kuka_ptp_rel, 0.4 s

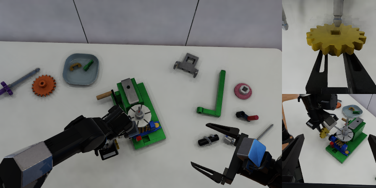R joints 21 61 -58 13 43 -11, 188 -138 303, 41 88 -23, 90 -43 -1, 96. L joints -49 108 -85 57 11 21, 242 114 67, 19 -4 -98, -91 -38 -16, 24. Camera 71 4 894, 38 1 -93, 3 -100 0

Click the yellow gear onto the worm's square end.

R: GRIP(97.2)
L: PTP_REL {A1 -0.15, A2 0.05, A3 0.16, A4 -0.15, A5 0.02, A6 -0.19}
L: GRIP(0.0)
